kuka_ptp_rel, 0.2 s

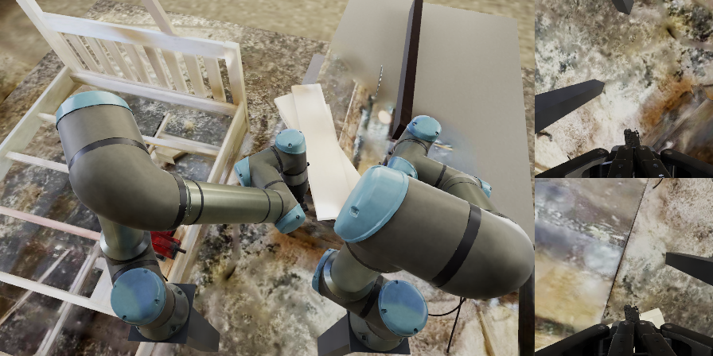R joints 61 -94 133 -127 -86 -119, 389 -342 73, -1 9 -100, -100 -2 1, 0. L joints 30 -75 120 -139 -101 10, 323 -86 46, -13 -15 -98, 93 34 -17, 0. Camera -153 -3 987, 53 2 -85, 4 -100 0

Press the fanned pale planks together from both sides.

R: PTP_REL {A1 0.37, A2 0.97, A3 -0.10, A4 -1.20, A5 0.19, A6 -4.03}
L: PTP_REL {A1 0.04, A2 0.52, A3 0.16, A4 -0.67, A5 0.00, A6 0.04}
L: GRIP(0.2)
